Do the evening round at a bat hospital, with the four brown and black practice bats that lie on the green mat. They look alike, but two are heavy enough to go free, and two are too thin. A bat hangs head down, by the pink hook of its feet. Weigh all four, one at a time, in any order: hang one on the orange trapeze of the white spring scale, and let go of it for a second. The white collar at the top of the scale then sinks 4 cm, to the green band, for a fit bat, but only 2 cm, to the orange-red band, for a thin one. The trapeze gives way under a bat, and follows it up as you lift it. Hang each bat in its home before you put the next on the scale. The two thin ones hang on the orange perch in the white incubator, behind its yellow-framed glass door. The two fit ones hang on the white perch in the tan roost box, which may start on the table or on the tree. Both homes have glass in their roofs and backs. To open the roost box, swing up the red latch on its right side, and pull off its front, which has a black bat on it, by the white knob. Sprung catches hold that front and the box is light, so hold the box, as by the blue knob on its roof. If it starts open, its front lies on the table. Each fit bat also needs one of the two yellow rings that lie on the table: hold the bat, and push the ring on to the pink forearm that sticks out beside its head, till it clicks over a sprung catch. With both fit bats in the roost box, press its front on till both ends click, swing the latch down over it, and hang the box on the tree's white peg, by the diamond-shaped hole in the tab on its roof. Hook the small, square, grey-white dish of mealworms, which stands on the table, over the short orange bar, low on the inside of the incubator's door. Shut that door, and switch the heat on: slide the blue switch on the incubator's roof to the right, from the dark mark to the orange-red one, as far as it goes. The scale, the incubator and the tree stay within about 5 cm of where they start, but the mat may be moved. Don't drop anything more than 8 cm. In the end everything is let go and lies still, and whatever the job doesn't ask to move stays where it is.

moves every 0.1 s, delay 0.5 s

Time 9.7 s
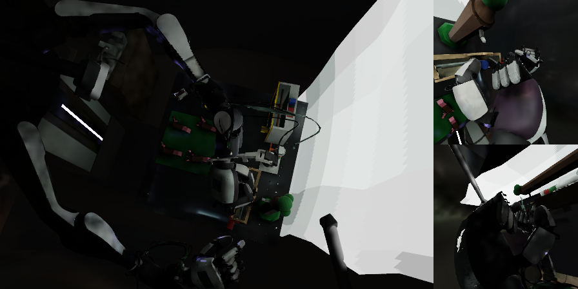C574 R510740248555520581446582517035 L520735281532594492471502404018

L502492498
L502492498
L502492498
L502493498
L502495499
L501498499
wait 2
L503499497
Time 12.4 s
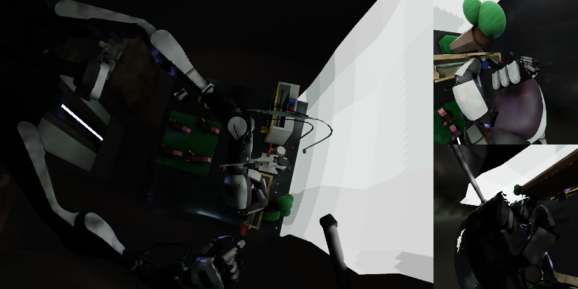C574 R510740248555520581446582517035 L528735277533594491471501404018

L498505501
L499505500
L498505500
L497505500
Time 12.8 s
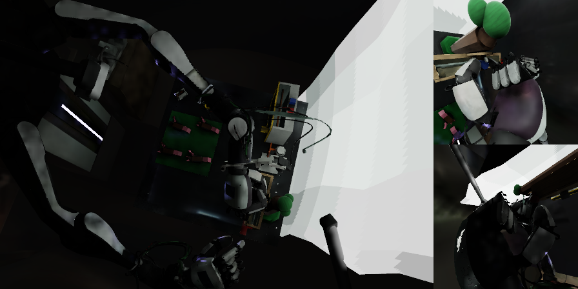C574 R510740248555520581446582517035 L529737277534594491472501404018

L497505500
L499505501
L498505501
L498505501
L499505501
L498505500
R505502506501500503500 L499502500
R509504511502500505500 L499500499
R508502510503499503500
R506501508502499502500
R506502507
R506501507501500501500
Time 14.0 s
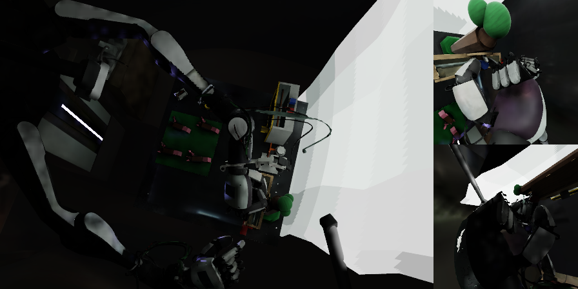C574 R510740248555521581445582517035 L529737277534594491472500404018

R504501506
R504502506
R504502507
R505502508
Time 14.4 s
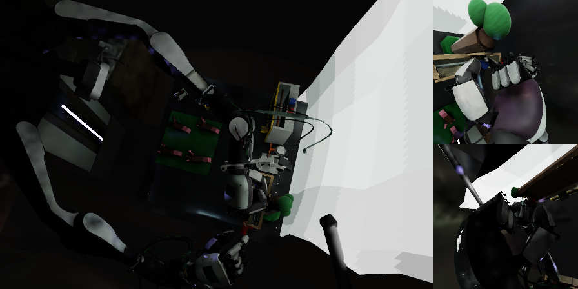C574 R513741251554521582442579518035 L529737277533594491472501404018

R504502507
R503502505500500501466
R501501503500500501466
R500500501500500500481
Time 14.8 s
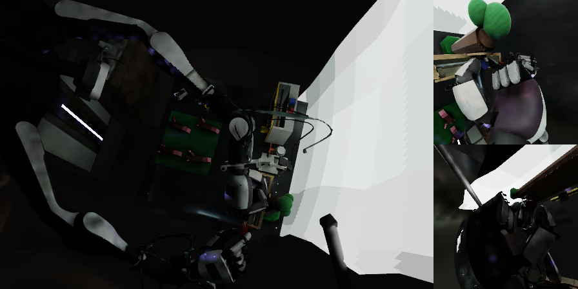C574 R514741253554521582441579519035 L529737277533594491472501404018

R500500500500500500489
R500500500500500500489
R500500500500500500489
hold
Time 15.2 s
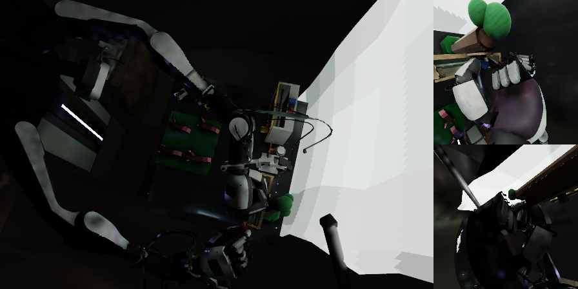C574 R515742255554521582441578519018 L529737277533594491472501404018

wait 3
R501499500502500506490
R501498500504500512490
R501496499505500516490
R500495499505500517490
R500495498505500517490
R500496498505500516490
R500496498504500516490
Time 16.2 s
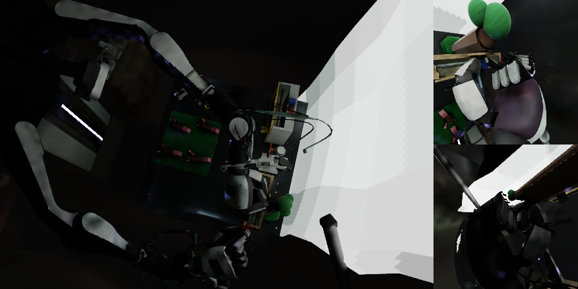C574 R516742255553522582437575520014 L529737277533594491472501404018

R500496498504500516490
R500497498504500516490
R501497498504500516490
R501496498504500515490
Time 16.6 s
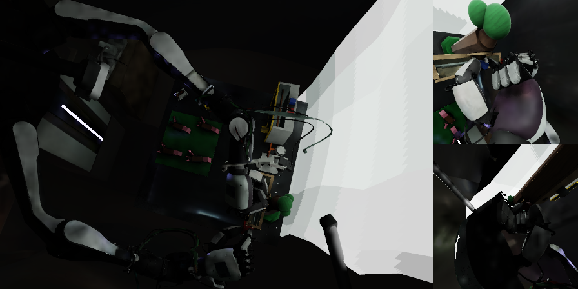C574 R516741255547527584423558525014 L529737277533594491472501404018

R502496498504501515490
R502497498504501515490
R502497498503500515490
R503497498502500514490
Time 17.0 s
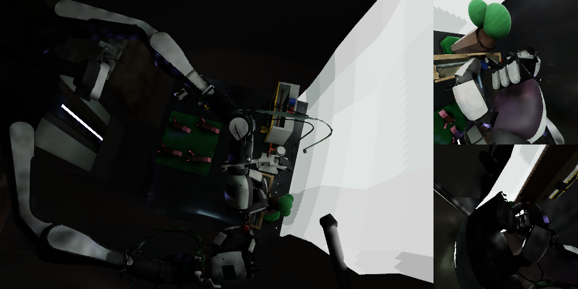C574 R517740255541531586412538528014 L529737277533594491472501404018

R504497497501500514490
R503499498500500508521
R502500498498499502521
R501500500499499500515
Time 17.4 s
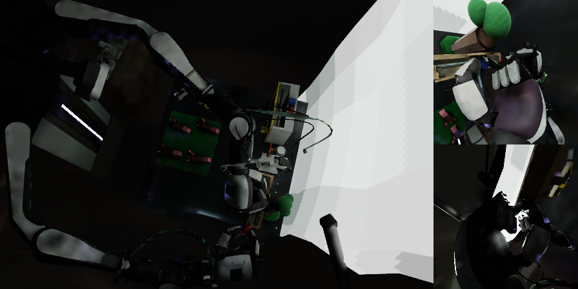C574 R517739255534532589406514531014 L529737278533594491472501404018

R501500500499500500511
R501500500500500500508
R500500500500500500506
R500500500500500500505
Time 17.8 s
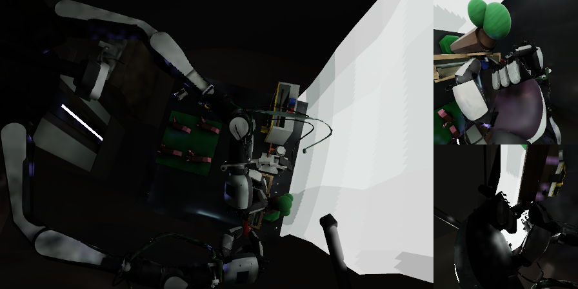C574 R518738254529533590405499531017 L529737277532594491472500404018

R500500500500500500505
R500500500500500500505
R498497491500500500505
R496494483500500500505
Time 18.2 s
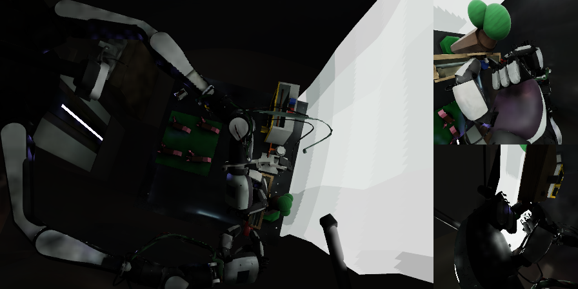C574 R518739254528534590405499530025 L529737277533594491472500404018

R493492477
R491493474498501499500
R480500480492497498500
R470508486488494498500
R472507491491495499500
R469507493490495500500
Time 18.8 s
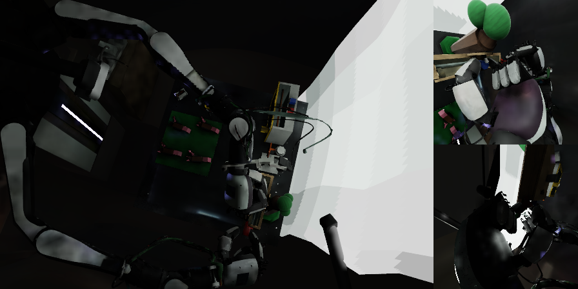C574 R516738252527534590404498529025 L529737277533594491472501404018

R465507493487494498500
R469504493490495499500
R467502493491495499500
R464503493486494497500
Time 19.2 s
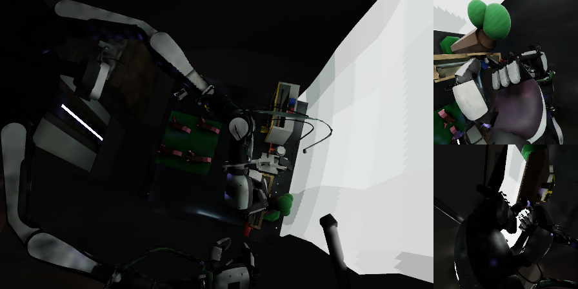C574 R509738246523543587403504524026 L529737277533594491472501404018

R470501495491495498500
R469497496491496497496
R464498496485494495500
R472497499491496498500
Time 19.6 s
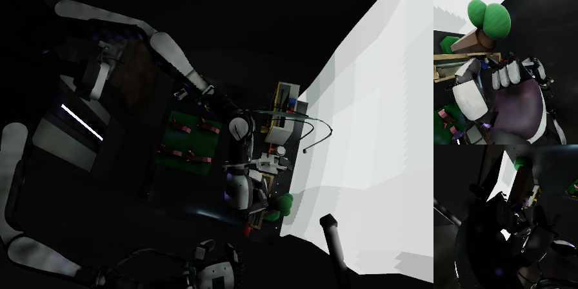C574 R499742245517557581401509514026 L529737277533594491472501404018

R471494499491497498500
R468492498485495495500
R464489503484494494500
R466487504483495493500
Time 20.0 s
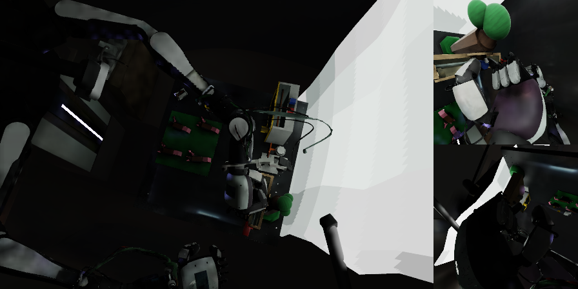C574 R488743244513570570401516503026 L529737277533594491472501404018

R471489506484495493500
R475491507484494493500
R480494508485493493500
R484497510485492494500
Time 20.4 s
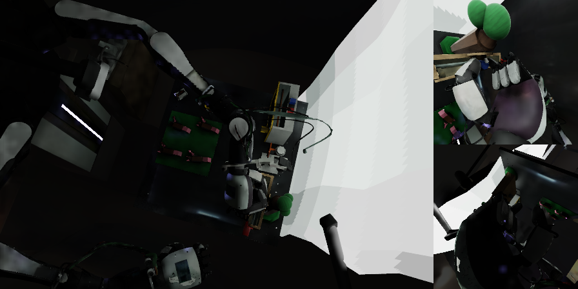C574 R477742245512581557403521491026 L529737277533594491472501404018

R488501510485492494500
R491503512485491494500
R493507513487490494500
R495509514487489494500
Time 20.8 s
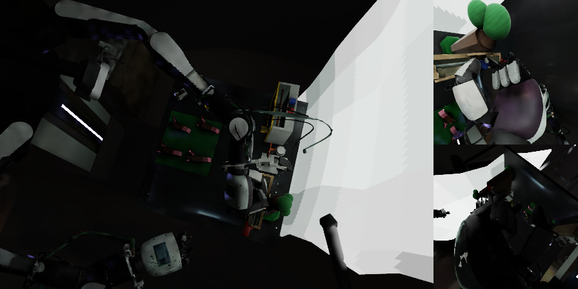C574 R468739247517591537407527476026 L529737277533594491472501404018

R497513514487489495500
R500515515487489495500
R502515515488489493504
R503516514489489491500
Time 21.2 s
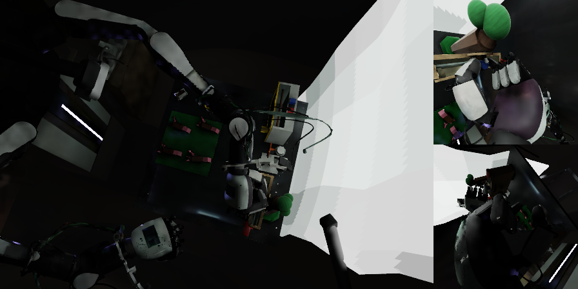C574 R465739251524596517414529458026 L529737277533594491472501404018

R504518513489490491500
R506519513489491491500
R509519512490492490500
R512519511490492490500
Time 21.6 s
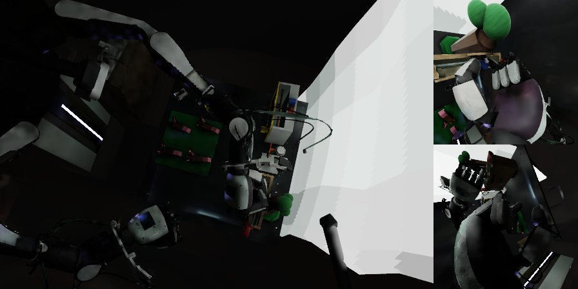C574 R465742254533594499425526439026 L529737277533594491472501404018

R516520510490492489506
R521520509489493488506
R525521510490494488506
R529521511490494488506
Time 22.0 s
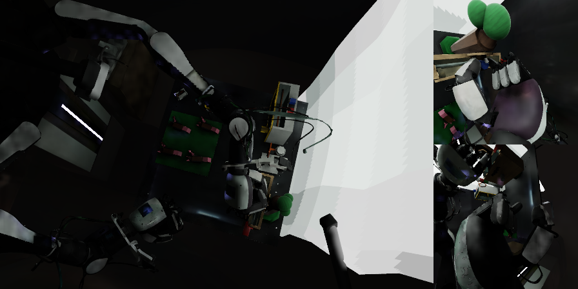C574 R468746257549586487438523425026 L529737277533594491472501404018

R532519514490494488506
R535517517491495488505
R524513515495497492505
R524511518495497492505
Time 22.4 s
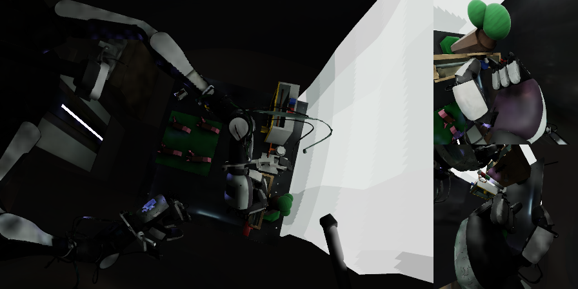C574 R475751260565573477450518415026 L529737277533594491472501404018

R529507521492496489505
R525506518494497491505
R524506522495497492505
R525503523493496490500
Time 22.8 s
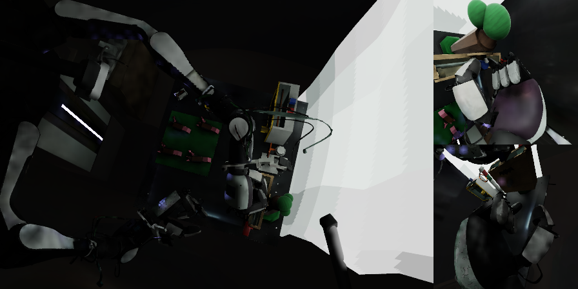C574 R487756263578556472459513410027 L529737277533594491472501404018

R525503523494497491500
R520503521495498493500
R515502519496498494500
R512500515497498495500
